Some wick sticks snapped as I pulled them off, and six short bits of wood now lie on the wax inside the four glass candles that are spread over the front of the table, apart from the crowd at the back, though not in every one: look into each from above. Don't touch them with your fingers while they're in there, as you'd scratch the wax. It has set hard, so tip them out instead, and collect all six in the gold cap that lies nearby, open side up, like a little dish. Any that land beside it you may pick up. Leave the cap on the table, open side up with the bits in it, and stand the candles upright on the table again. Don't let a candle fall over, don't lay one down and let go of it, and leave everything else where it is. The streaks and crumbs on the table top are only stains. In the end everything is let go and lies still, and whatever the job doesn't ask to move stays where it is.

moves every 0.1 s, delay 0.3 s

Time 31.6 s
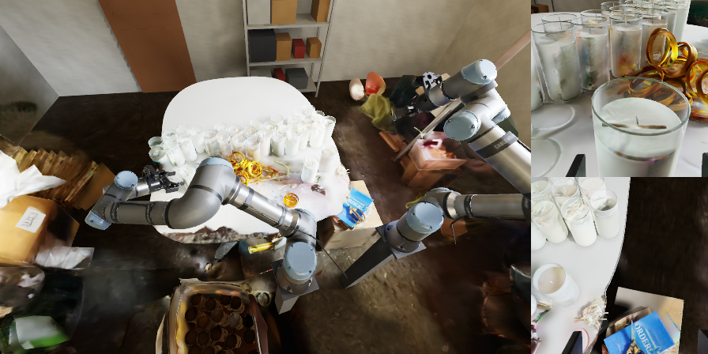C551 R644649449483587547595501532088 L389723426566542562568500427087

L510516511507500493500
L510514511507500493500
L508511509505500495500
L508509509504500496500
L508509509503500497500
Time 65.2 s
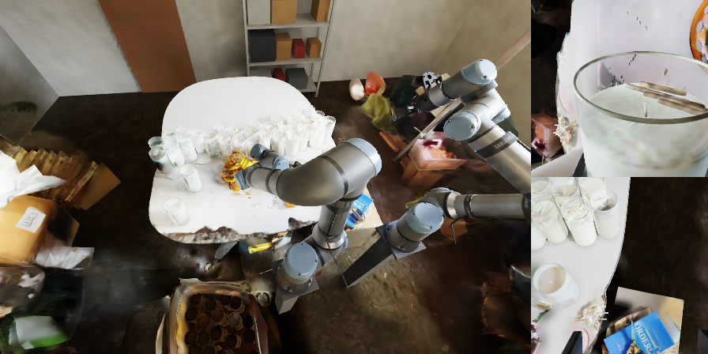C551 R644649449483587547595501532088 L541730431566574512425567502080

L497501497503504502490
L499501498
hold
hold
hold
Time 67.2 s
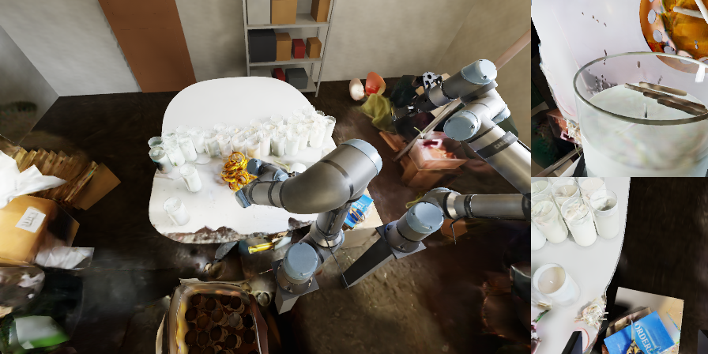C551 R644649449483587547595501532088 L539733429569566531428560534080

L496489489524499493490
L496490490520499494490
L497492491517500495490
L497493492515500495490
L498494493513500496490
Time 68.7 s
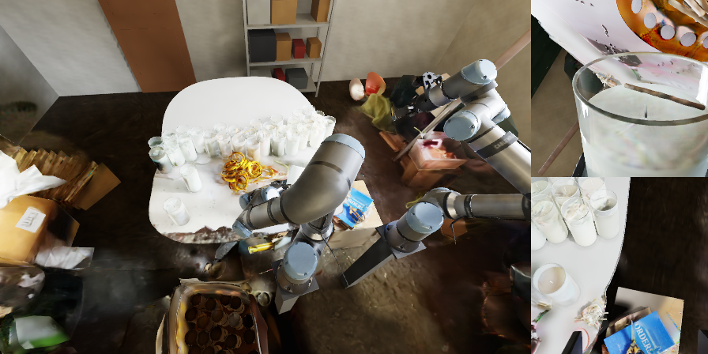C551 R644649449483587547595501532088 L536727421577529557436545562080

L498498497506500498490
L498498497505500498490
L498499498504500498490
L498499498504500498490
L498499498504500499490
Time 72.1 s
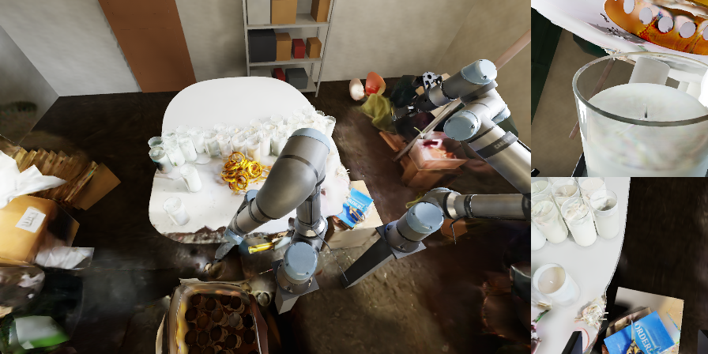C551 R644649449483587547595501532088 L535725416578507562439533573080

hold
hold
hold
hold
hold
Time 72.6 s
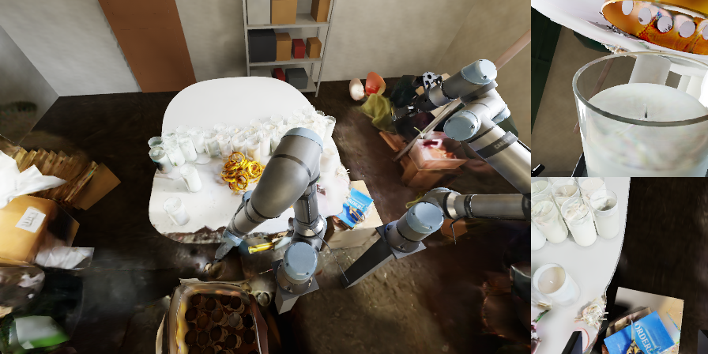C551 R644649449483587547595501532088 L534725416578504562440530574080

hold
L501500502497500501490
L502500504495500501490
L503501508489500503490
L504502510485500505490
L505503513481500506490
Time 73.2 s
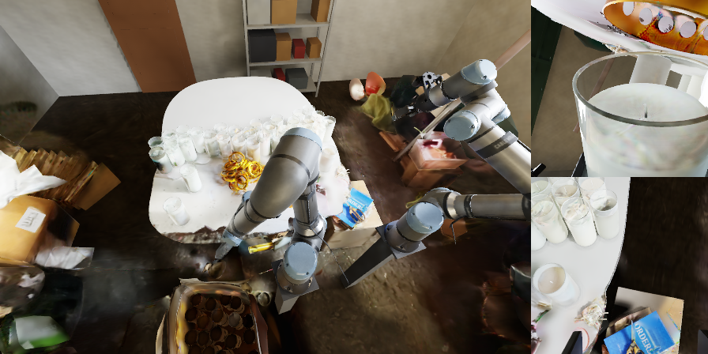C551 R644649449483587547595501532088 L534725416578504562440531574080

L505503514479500507490
L505504515477500507490
L505505516477499507490
L505506516476499507490
L505507517475499508490
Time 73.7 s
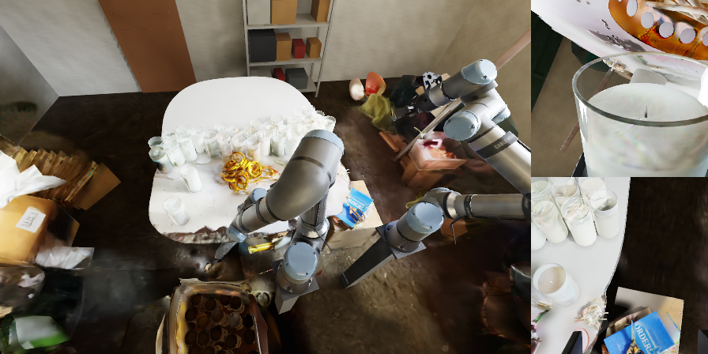C551 R644649449483587547595501532088 L535726418578518560438539568080

L505509517473499509490
L505510518471500509490
L504511518470500510490
L504511517469499510490
L503510515468499510490
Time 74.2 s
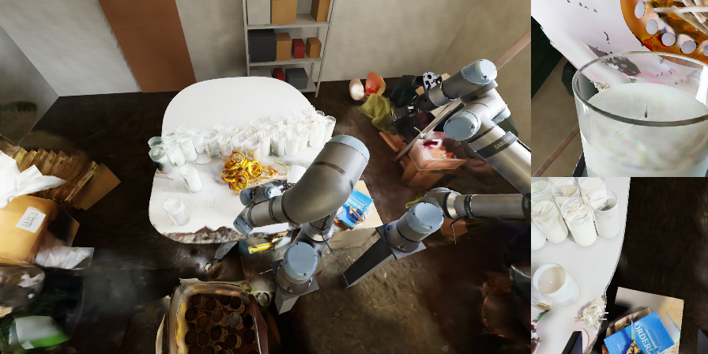C551 R644649449483587547595501532088 L537729423576539552435551557080

L502509513468499510490
L502507511468499511490
L501505509468500511490
L502502507469498510490
L503499506469497510490
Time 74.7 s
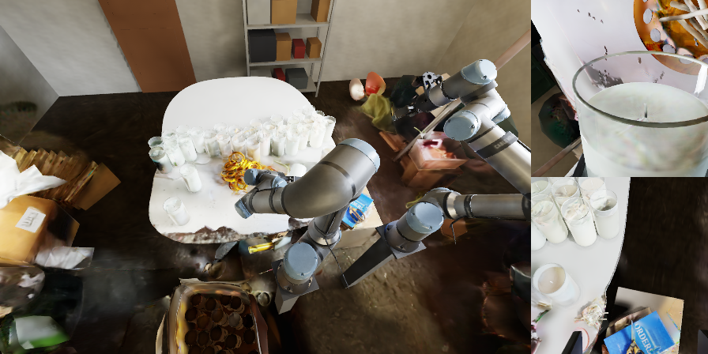C551 R644649449483587547595501532088 L538732427572559538430559540080

L506497508471491508490
L508495509473486507490
L512494511475481505490
L514494513476478504490
L516494514476477503490
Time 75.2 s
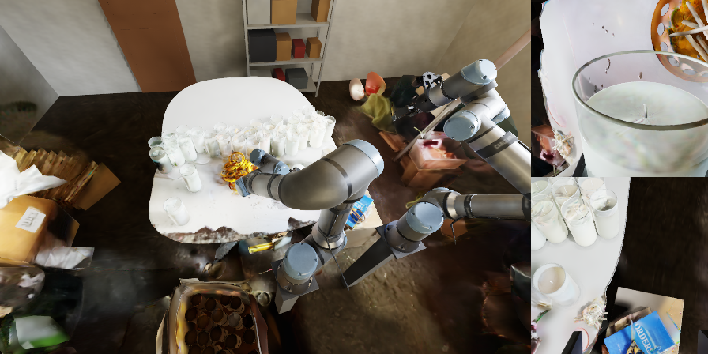C551 R644649449483587547595501532088 L539733429563576515423561516080

L517494515476477502490
L518495515476477501490
L519496515476477500490
L518496515476477499490
L518496515476477498490
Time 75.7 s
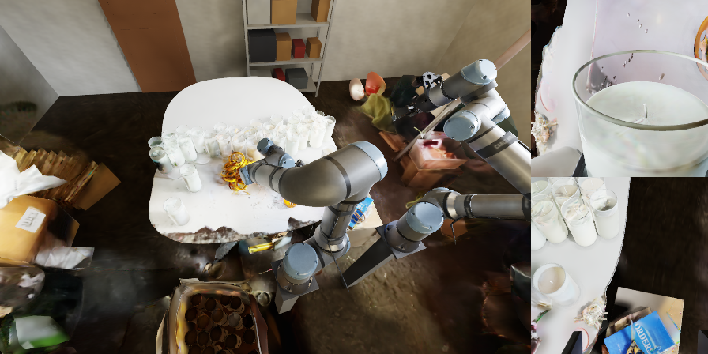C551 R644649449483587547595501532088 L543732433558581507420558483080

L518497514476477496490
L518497514476477495490
L517497513476477493490
L517497513476476492490
L516498513477476491490
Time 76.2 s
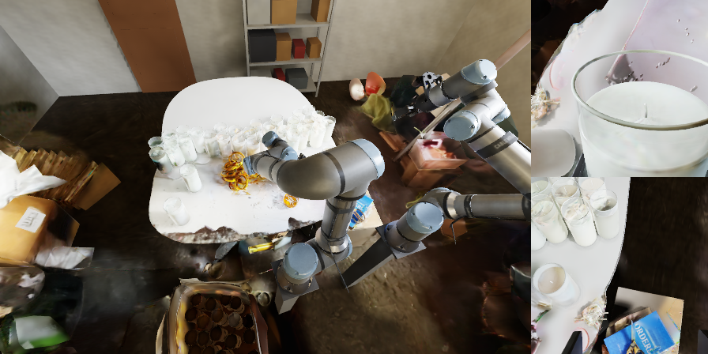C551 R644649449483587547595501532088 L548731437558582500429550451080

L516498513477476490490
L515499512478476489490
L514499512479477488490
L514499512480477487490
L512499512480476486490
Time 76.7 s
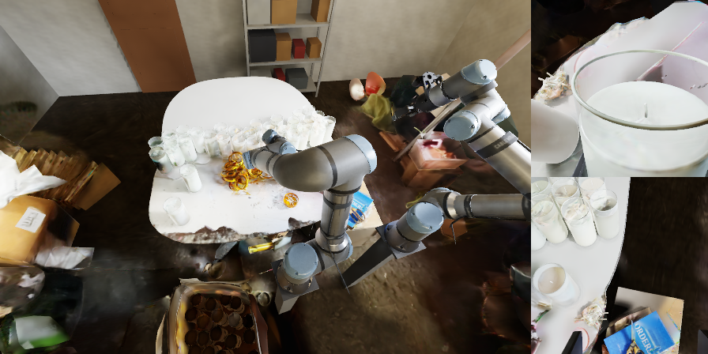C551 R644649449483587547595501532088 L552730440564577496446541427080

L512500512481476485490
L511500511482476484490
L511501510483476483490
L511502509483476482490
L510503509484476481490
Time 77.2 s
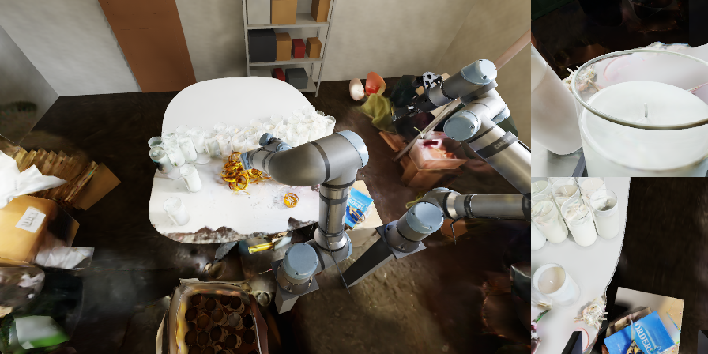C551 R644649449483587547595501532088 L557730443575566497473527407080

L509504509485476481490
L508506509487477481490
L507507508488478482490
L505508506491481484490
L504509505493485487490
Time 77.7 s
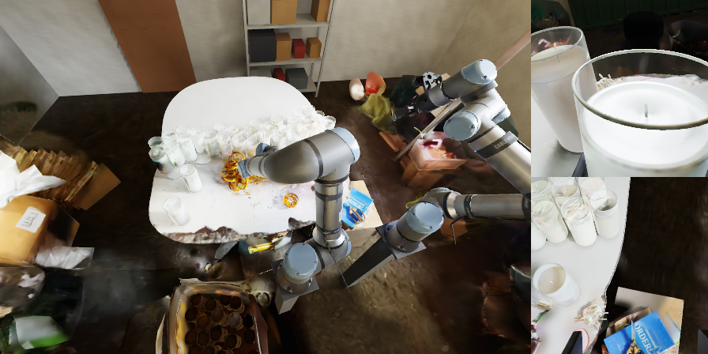C551 R644649449483587547595501532088 L560731446585551507501512401080

L503508503496489491490
L502507502497493494490
L501505501499496497490
L501503501
L501502501500499499514
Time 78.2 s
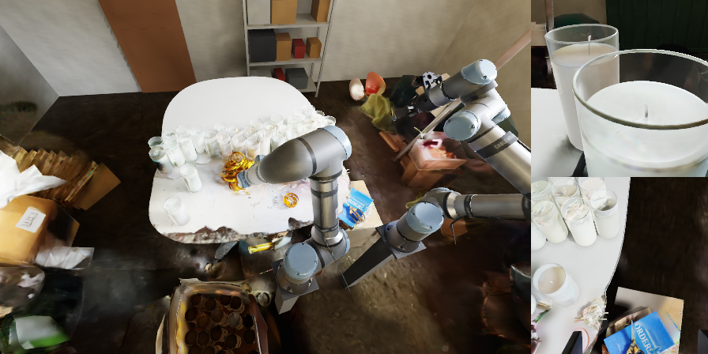C551 R644649449483587547595501532088 L561733448590540518519502402080

L501501501500499499508
L500500501500500499508
L500500500500500500508
L498500499500500500508
L496499499
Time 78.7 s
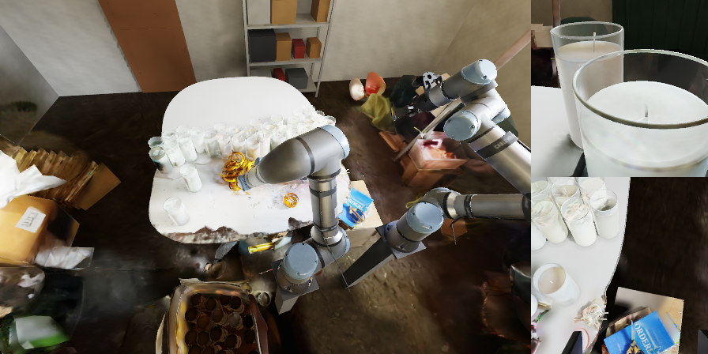C551 R644649449483587547595501532088 L561734448590538521522500403080

L491497498
L487495497
L483492496
L481491496
L485492497
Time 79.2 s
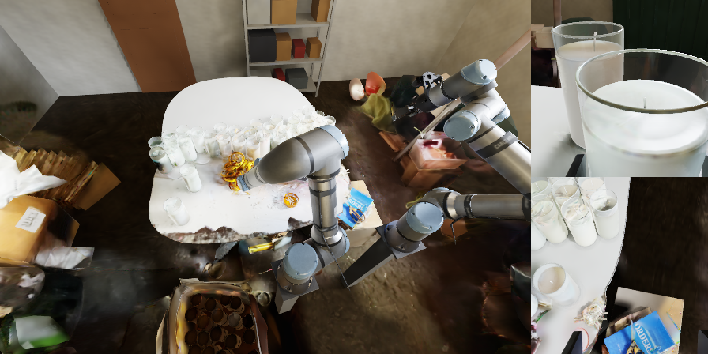C551 R644649449483587547595501532088 L561735448590537521523500403087

L485492497
L486492497
L487493497
L486491497500500503500
L484490496499500504500
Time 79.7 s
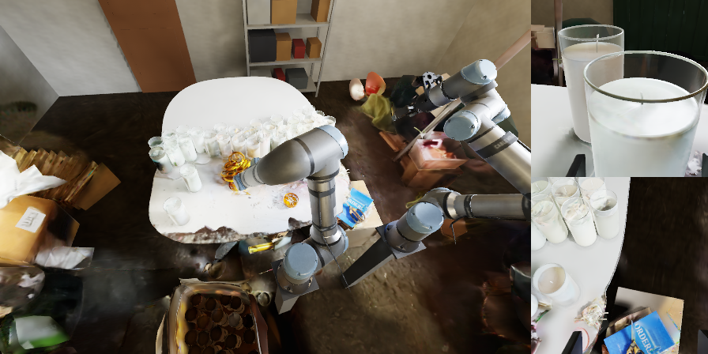C551 R644649449483587547595501532088 L556733447590537521523500403087

L483487496499500506500
L483486496498500507500
L485483497498500507500
L486482497499500507500
L490483498499501505500
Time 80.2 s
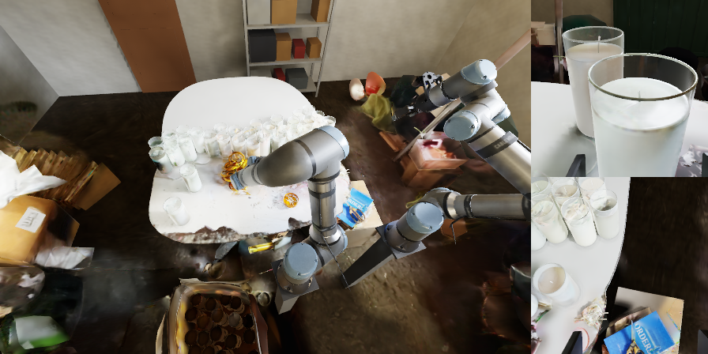C551 R644649449483587547595501532088 L552730446589540521523500403087

L492485498499501504500
L495489499
L497493499
L498496500
L499497500
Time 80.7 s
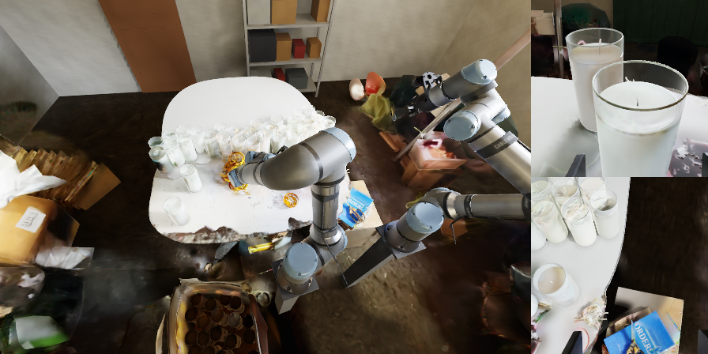C551 R644649449483587547595501532088 L548726445587545520523500403087

L499498500
hold
hold
hold
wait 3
L493500498501500501500
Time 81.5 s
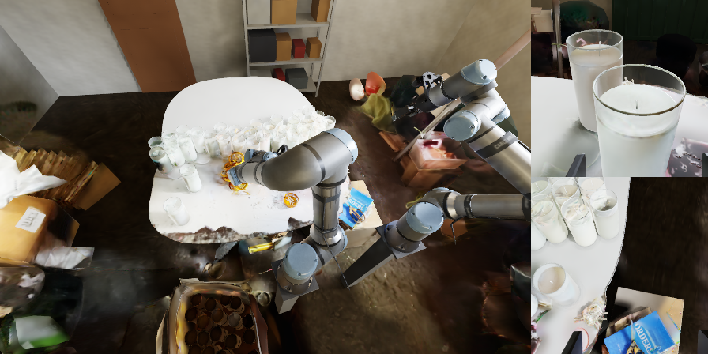C551 R644649449483587547595501532088 L548724445587546519522499402087

L472497490501500505500
L443493476501501511500
L411487458501503518500
L386481436499505523500
L405483444499505519500
L399477427497506520500
L400473414496507519500
L422477429496506515500
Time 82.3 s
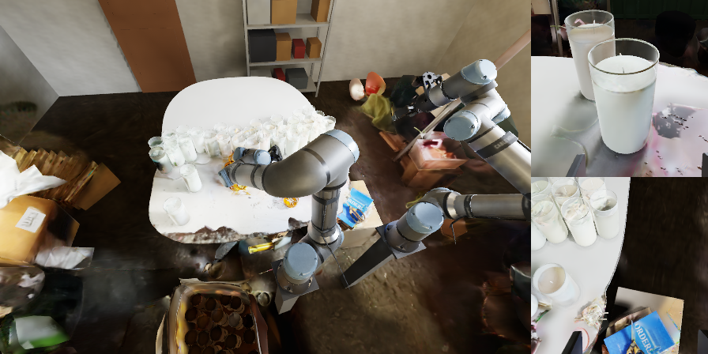C551 R644649449483587547595501532088 L529722437580557518520503402087

L425474420495506515500
L436474423495506513500
L449477433495505510500
L465483451496504507500
L479489469497502504500
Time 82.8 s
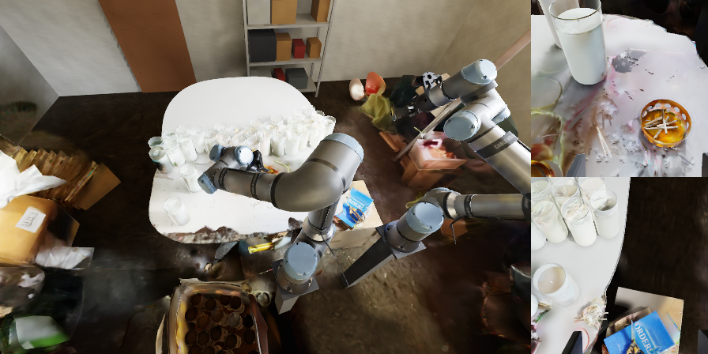C551 R644649449483587547595501532088 L501715415569571511513503401087

L489494483
L495497492
L498499497
hold
hold
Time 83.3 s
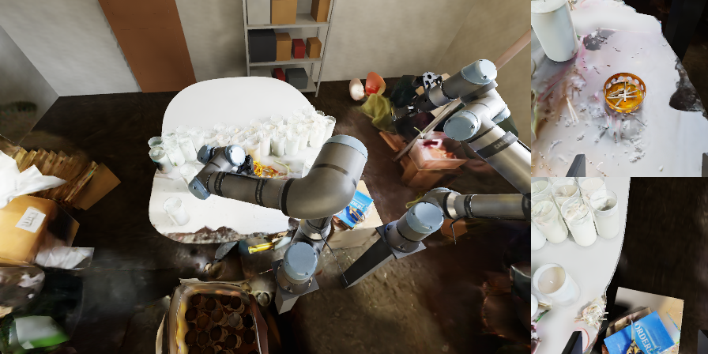C551 R644649449483587547595501532088 L491710401564576506510500400087

hold
hold
hold
hold
hold
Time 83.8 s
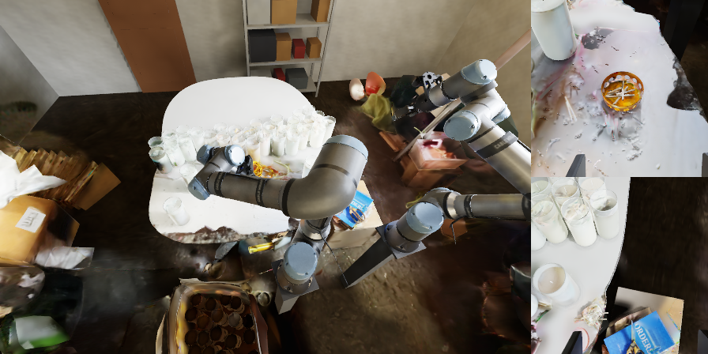C551 R644649449483587547595501532088 L491710401564577506510499400087

hold
hold
hold
hold
hold
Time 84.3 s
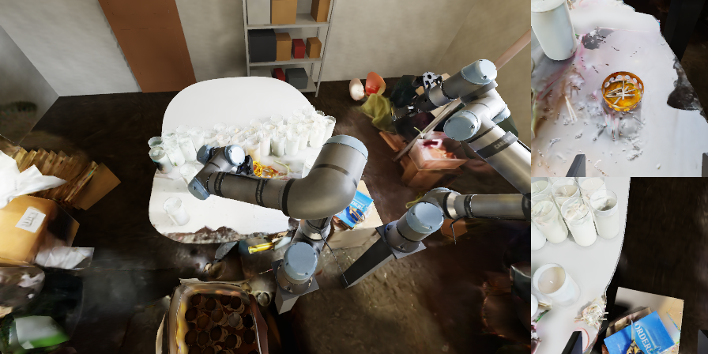C551 R644649449483587547595501532088 L491710401564577506510500400087

hold
hold
hold
hold
hold
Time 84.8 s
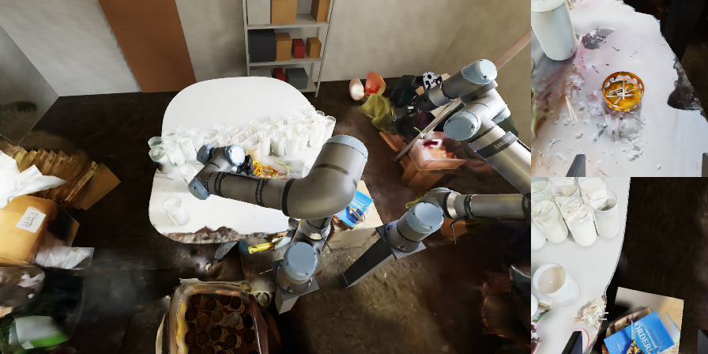C551 R644649449483587547595501532088 L491710401564577506510500400087

done
